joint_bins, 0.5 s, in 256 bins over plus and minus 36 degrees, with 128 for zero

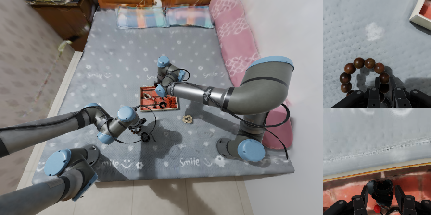R joints -38 -129 -82 -60 92 59, 530 -44 36, 0 -1 -100, -12 -99 1, 51. L joints -133 -94 -131 -46 89 -71, 197 147 50, 0 0 -100, 45 -89 0, 19. Camera 72 -3 766, 35 -4 -94, -5 -100 2

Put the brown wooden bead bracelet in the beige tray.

129 135 132 117 127 129 245 128 138 134 112 128 128 0
